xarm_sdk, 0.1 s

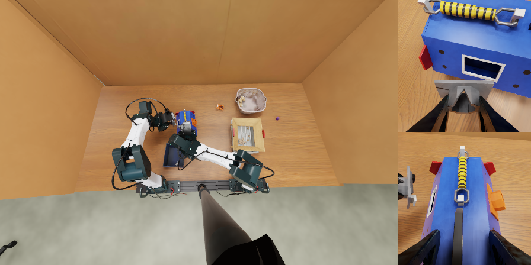R 320 100 126, 82 7 -57, 10 -100 2, 52. L 382 205 116, 32 -54 -78, -93 -35 -14, 28. Camera 19 35 896, 35 -1 -94, -2 -100 0
right.set_servo_cartesian([320.3, 100.4, 126.1, 178.1, -54.9, 7.1])
right.set_gripper_position(476)
left.set_servo_cartesian([381.7, 205.0, 116.3, -169.7, -38.0, -75.6])
left.set_gripper_position(259)

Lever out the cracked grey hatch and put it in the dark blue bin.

right.set_servo_cartesian([296.3, 100.6, 158.7, 179.8, -55.4, 5.6])
right.set_gripper_position(620)
left.set_gripper_position(0)
